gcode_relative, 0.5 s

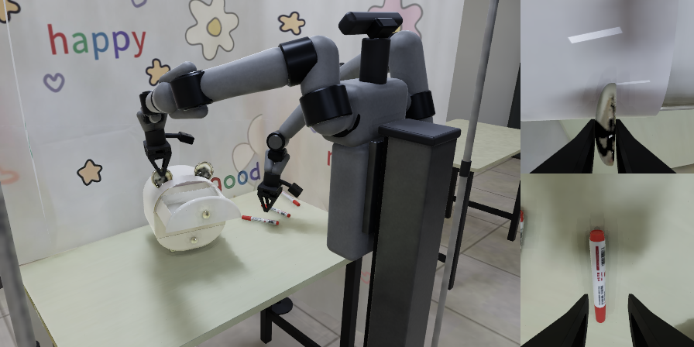R 443 -94 69, 11 6 -99, -50 87 0, 32. L 531 253 257, -1 -8 -100, -95 30 -1, 16. Camera -587 808 694, 72 -61 -34, -64 -76 0

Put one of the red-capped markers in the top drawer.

T1 G91 G1 X3.2 Y-5.4 Z-1.1 A0.2 B0.4 C0.9 S32.5
T2 G91 G1 X0.0 Y0.0 Z0.0 A0.0 B0.0 C0.0 S3.7
